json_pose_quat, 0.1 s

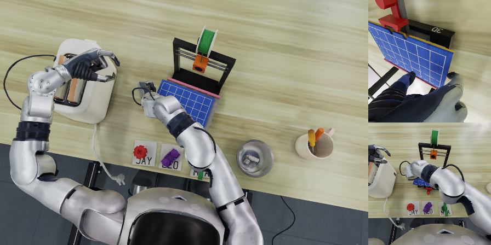R 328 112 92, 38 -52 -76, 15 85 -51, 51, tips 0 65 137, 2 130 134, -11 81 86, -26 81 86, -39 85 77. L 328 223 244, -7 -88 -48, 100 -8 -1, 31, tips 2 75 134, 1 120 134, 12 82 88, 27 82 88, 40 86 80. Camera 132 14 819, 17 1 -98, 19 -98 2
{"right": {"position": [0.328, 0.112, 0.092], "rotation": [0.206, 0.017, 0.939, -0.275], "gripper": 0.051, "thumb": [0.000, 0.065, 0.137], "index": [0.002, 0.130, 0.134], "middle": [-0.011, 0.081, 0.086], "ring": [-0.026, 0.081, 0.086], "little": [-0.039, 0.085, 0.077]}, "left": {"position": [0.328, 0.223, 0.244], "rotation": [0.345, 0.630, 0.585, -0.377], "gripper": 0.031, "thumb": [0.002, 0.075, 0.134], "index": [0.001, 0.120, 0.134], "middle": [0.012, 0.082, 0.088], "ring": [0.027, 0.082, 0.088], "little": [0.040, 0.086, 0.080]}}

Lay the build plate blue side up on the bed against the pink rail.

{"right": {"position": [0.326, 0.103, 0.094], "rotation": [0.208, 0.015, 0.938, -0.277], "gripper": 0.055, "index": [0.001, 0.129, 0.134]}, "left": {"gripper": 0.033}}
